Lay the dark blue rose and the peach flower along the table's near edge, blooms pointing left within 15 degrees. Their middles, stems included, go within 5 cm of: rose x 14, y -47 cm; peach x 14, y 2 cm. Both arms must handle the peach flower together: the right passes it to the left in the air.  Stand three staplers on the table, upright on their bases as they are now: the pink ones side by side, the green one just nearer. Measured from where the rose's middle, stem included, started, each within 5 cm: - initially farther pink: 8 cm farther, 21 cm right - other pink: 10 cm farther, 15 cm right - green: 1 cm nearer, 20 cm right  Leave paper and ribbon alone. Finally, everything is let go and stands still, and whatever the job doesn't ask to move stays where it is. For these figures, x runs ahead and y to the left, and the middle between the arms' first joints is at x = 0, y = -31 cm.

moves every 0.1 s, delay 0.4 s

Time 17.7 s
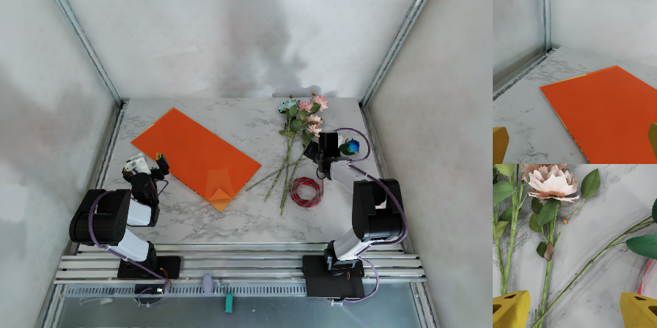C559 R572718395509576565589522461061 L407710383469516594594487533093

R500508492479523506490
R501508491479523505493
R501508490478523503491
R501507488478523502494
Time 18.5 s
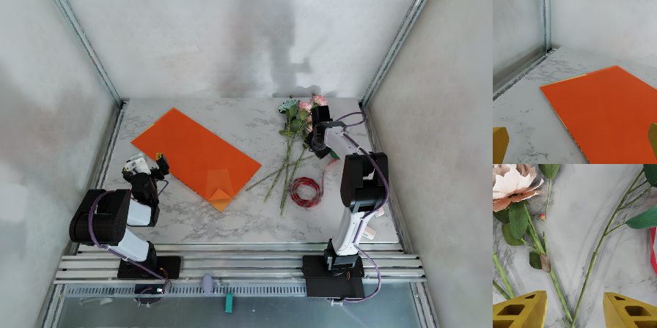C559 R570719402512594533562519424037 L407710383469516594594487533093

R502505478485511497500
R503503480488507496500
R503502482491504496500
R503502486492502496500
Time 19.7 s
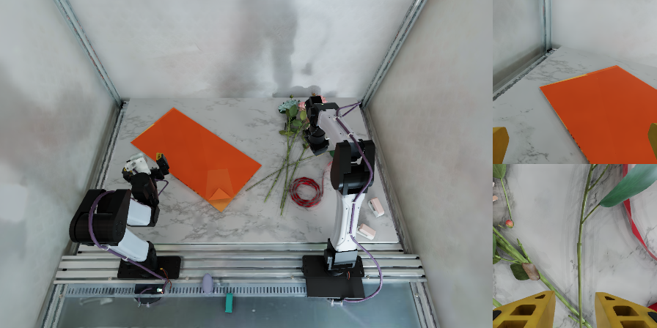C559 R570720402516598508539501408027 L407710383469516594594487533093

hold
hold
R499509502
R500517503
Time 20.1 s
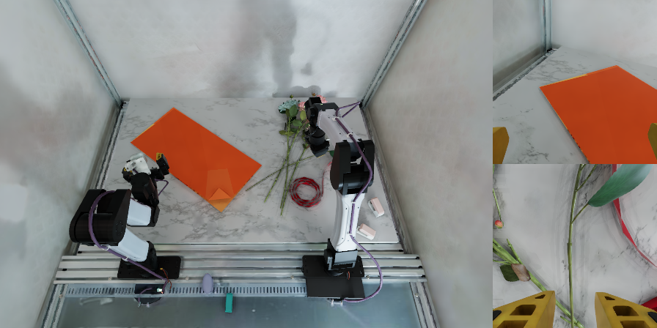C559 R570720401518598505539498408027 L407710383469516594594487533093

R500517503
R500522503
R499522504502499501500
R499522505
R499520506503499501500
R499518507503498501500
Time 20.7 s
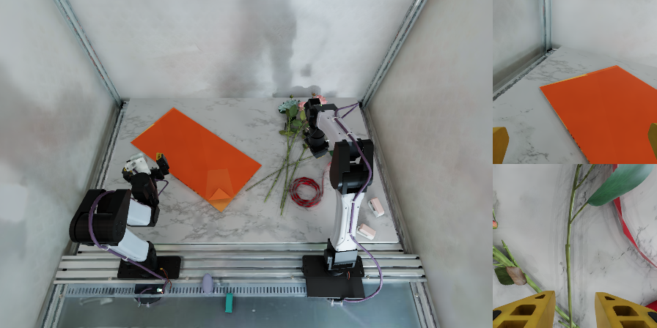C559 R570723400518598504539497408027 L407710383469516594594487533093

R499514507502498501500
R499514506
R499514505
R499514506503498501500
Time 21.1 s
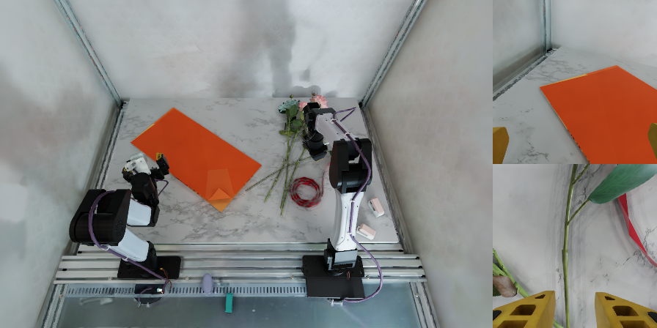C559 R570727400518598504539497408027 L407710383469516594594487533093

R499512505502498501500
R500511503
R499509503
R499507503
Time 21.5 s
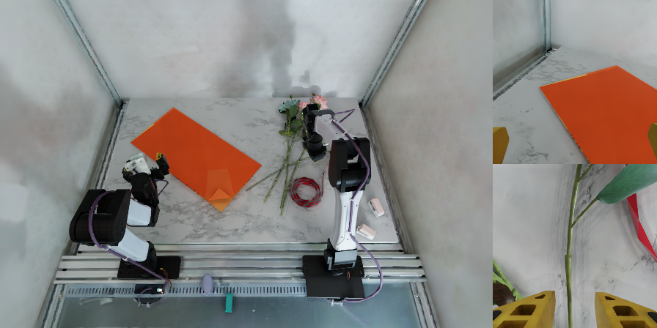C559 R570730401518598504539497408027 L407710383469516594594487533093

R500507503
R500507503
R500506502
R500504502
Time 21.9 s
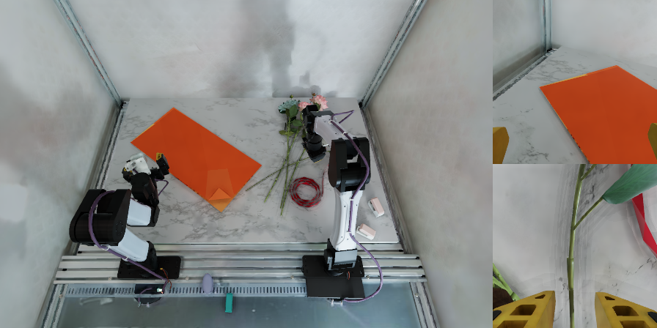C559 R570731401518598504539497408027 L407710383469516594594487533093

R500502501
hold
hold
hold
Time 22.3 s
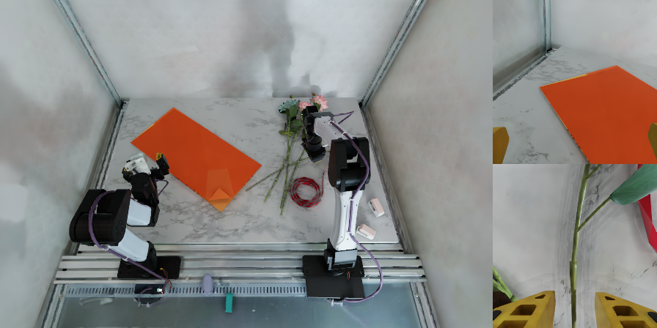C559 R570732402518598506540498408027 L407710383469516594594487533093

hold
R499500499500501501474
R499500499500501501474
R499500500500501500491
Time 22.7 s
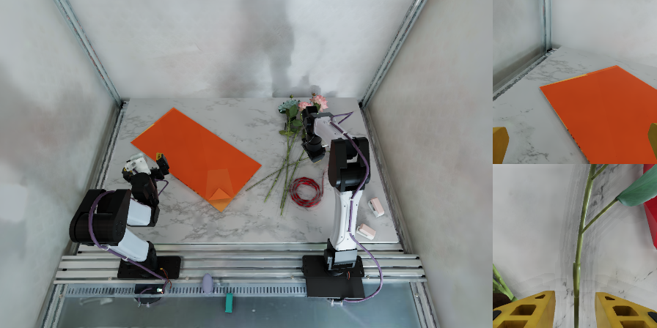C559 R570733402518598506541499409027 L407710383469516594594487533093

hold
hold
hold
R500490500
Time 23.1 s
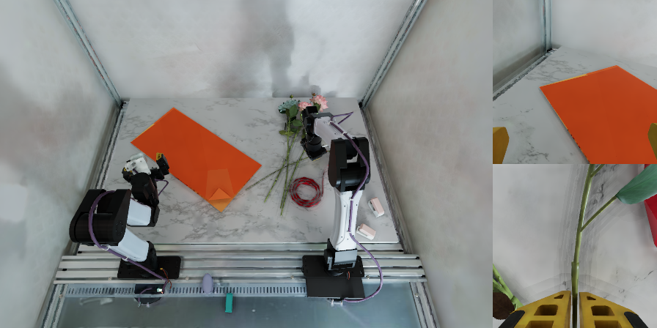C559 R570733402517598506541499409004 L407710383469516594594487533093

R500481499
R497463498
R495446497
R491433495
R487427489
R485431484
R485435482
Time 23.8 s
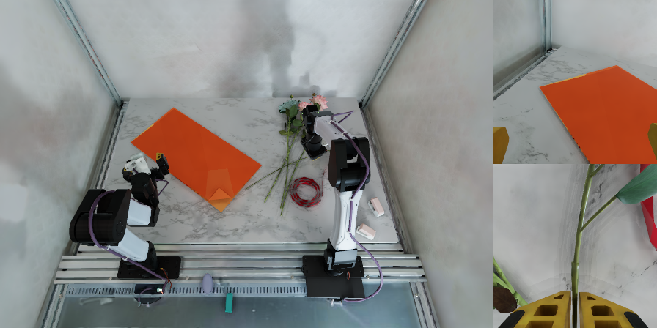C559 R570730402517598505541498409004 L407710383469516594594487533093

R491449483
R497462485
R500471486
R500474490
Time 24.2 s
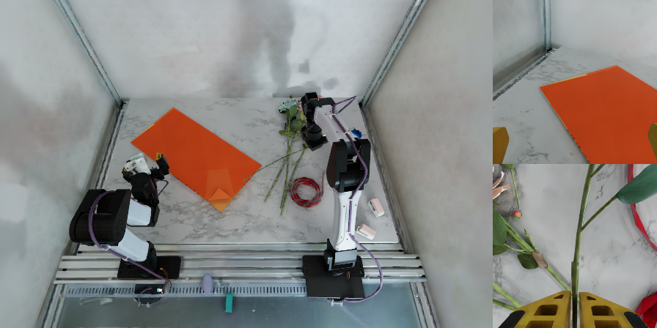C559 R566716403516598506541498409004 L407710383469516594594487533093

R500474492503500500496
R499473494504500500496
R499475495504500500496
R499482497503500500496
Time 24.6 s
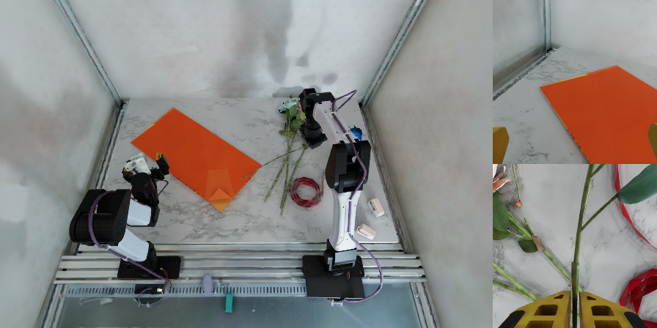C559 R565712401517599503541496409004 L407710383469516594594487533093

R499493499
hold
R500504501
R501504501
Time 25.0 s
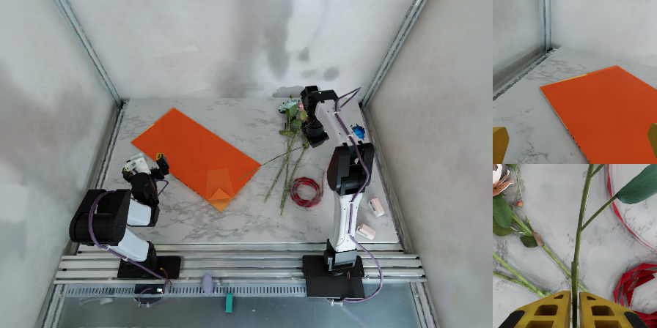C559 R565707400516599505540498409004 L407710383469516594594487533093

R501504501
R501504501
R501504501
R501504501
R501504501
R500504501
R501504501
R497504500499496499496
R494503499499492499496
R487504498499484500496
R482504496499477500496
R479502497500473500496
R477495499503471502496
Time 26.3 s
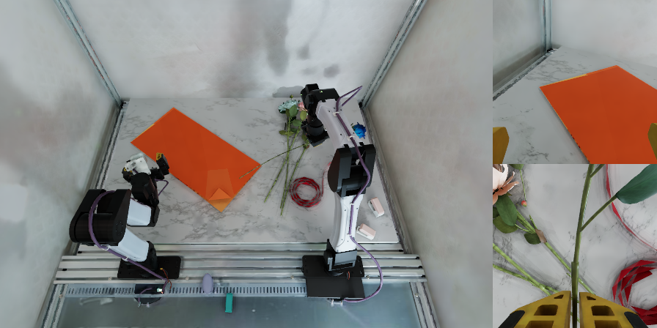C559 R564704399516598507541499409005 L407710383469516594594487533093

R476489502505470503496
R476486502506470504496
R474487502506470504496
R473490501505469504496
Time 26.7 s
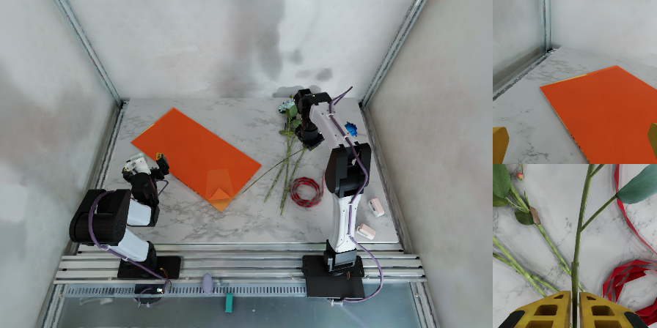C559 R559708396517599503557493418005 L407710383469516594594487533093

R472491502505469504496
R472490503505469505496
R473490502505469505496
R473489501505469506496
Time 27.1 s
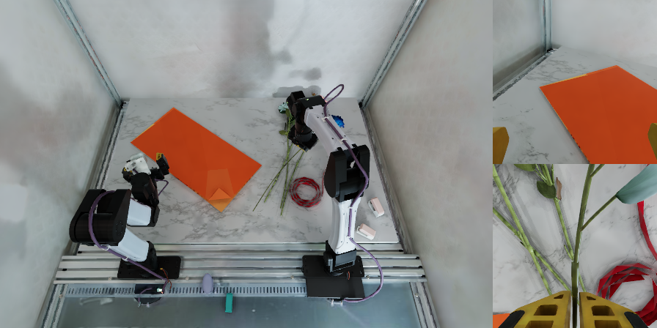C559 R554707394515599508577493437005 L407710383469516594594487533093

R472489500505469506496
R472489500505469506496
R472490499505469506496
R472491498505468506496
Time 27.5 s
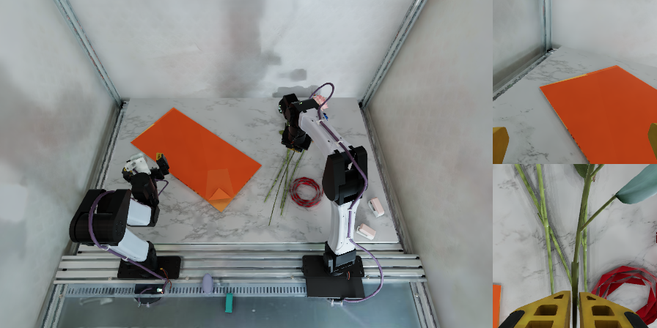C559 R547708392512599510592493461005 L407710383469516594594487533093

R473491496505468506496
R473491495505468506496
R474491493505469507496
R474492492505469507496
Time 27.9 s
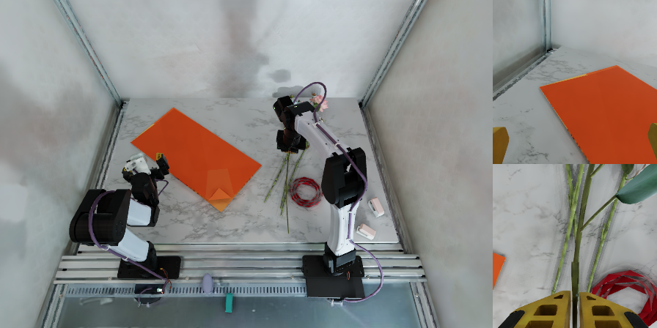C559 R542708390508599511599494488005 L407710383469516594594487533093

R475492490505468507496
R475493489505468507496
R475493486505468508496
R476494483505468508496
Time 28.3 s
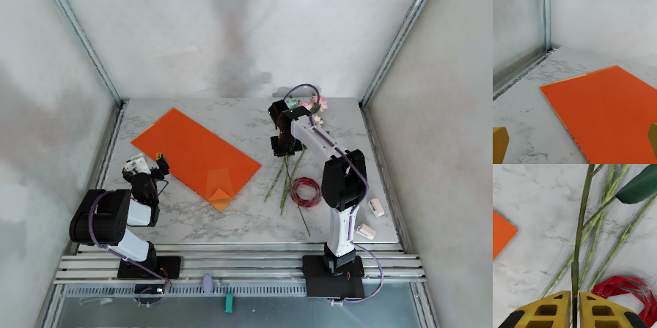C559 R537709386503599511599495516005 L407710383469516594594487533093

R477494480505468508496
R477494478505468508496
R478494476505469509496
R479495473505469509496
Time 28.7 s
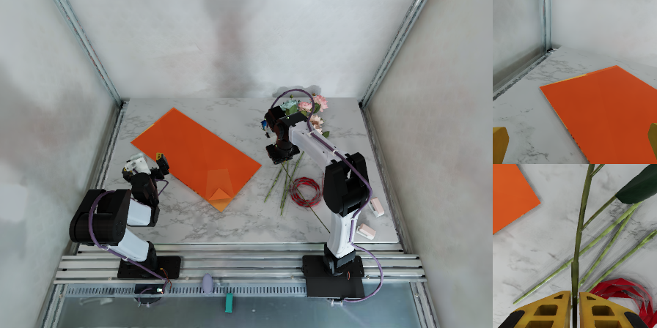C559 R533711380500600509590496543005 L407710383469516594594487533093

R481495470505469509496
R481495468505469509496
R482495466504471509496
R484496465504472509496
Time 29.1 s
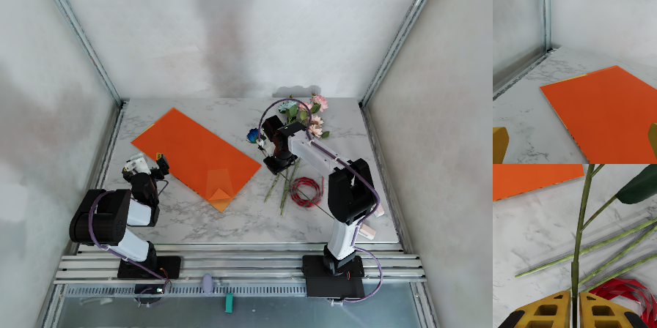C559 R531712371497600507575498566005 L407710383469516594594487533093

R485497464503474509496
R486497464503475509496
R486497464503476509496
R487497463502477509496
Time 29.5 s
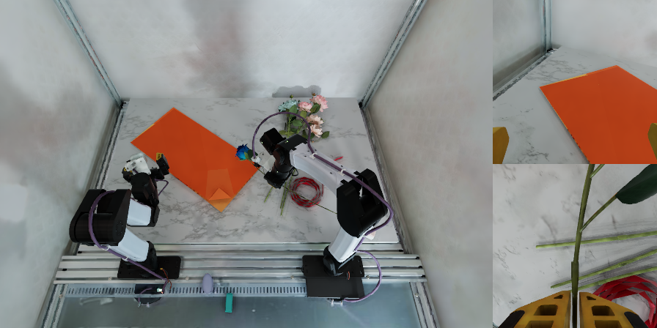C559 R529713359494600505554499584005 L407710383469516594594487533093

R488498462502478509496
R488498461501478509496
R489499460501479509496
R489499460501479509496
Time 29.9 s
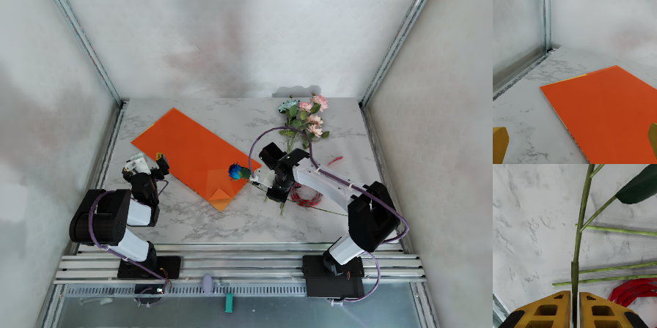C559 R529714348492600503536500593005 L407710383469516594594487533093

R490501461500480509496
R490503462500481509496
R490515474499487509496
R489523485499491508496
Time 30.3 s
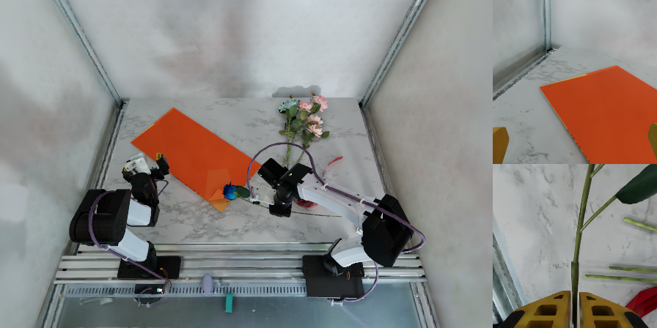C559 R529715334491600501514500599005 L407710383469516594594487533093

R488522495499495508496
R484519499500496509496
R483518500500497509496
R485518499499497508496
